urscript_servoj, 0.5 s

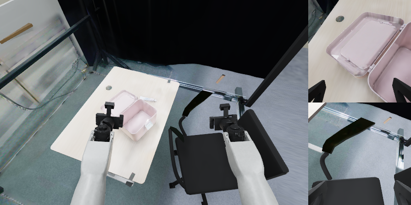R joints 6 -9 -1 96 -1 -39 0, 597 -300 178, 78 -9 -62, 0 -99 14, 89. L joints -6 9 0 -98 0 39 1, 602 294 199, 81 8 -59, -2 -99 -16, 89. Torso joints -240. Base. Camera 159 59 910, 60 0 -80, 0 -100 -1
servoj([0.0987, -0.1613, -0.0115, 1.6833, -0.0161, -0.6885, -0.0014]) # right
rq_move(2) # right
servoj([-0.0985, 0.1650, 0.0047, -1.7181, -0.0069, 0.6810, 0.0149]) # left
rq_move(2) # left
set_torso([-0.240])
set_base([0.000, 0.000, 0.0000])

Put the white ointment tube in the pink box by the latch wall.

set_base([0.025, 0.005, -0.0473])
